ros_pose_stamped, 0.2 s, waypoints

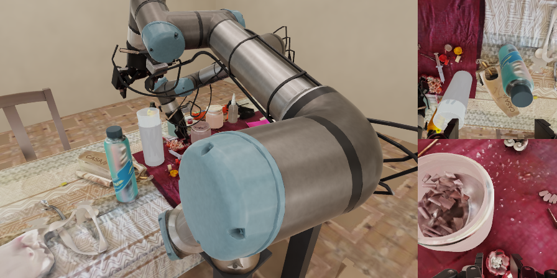R 582 0 48, -25 -24 -94, -70 71 1, 36. L 371 314 425, 47 -1 -88, -3 100 -2, 87. Camera -324 626 688, 66 -56 -50, -65 -76 0
right_pose: {position: {x: 0.5816, y: 0.0000, z: 0.0476}, orientation: {x: 0.374, y: -0.910, z: 0.065, w: 0.164}}
right_gripper: {position: 0.0360}
left_pose: {position: {x: 0.3709, y: 0.3144, z: 0.4254}, orientation: {x: -0.017, y: 0.970, z: -0.007, w: 0.243}}
left_gripper: {position: 0.0874}

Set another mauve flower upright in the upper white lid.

right_pose: {position: {x: 0.5795, y: -0.0002, z: 0.0480}, orientation: {x: 0.376, y: -0.909, z: 0.067, w: 0.164}}
right_gripper: {position: 0.0356}
left_gripper: {position: 0.0875}
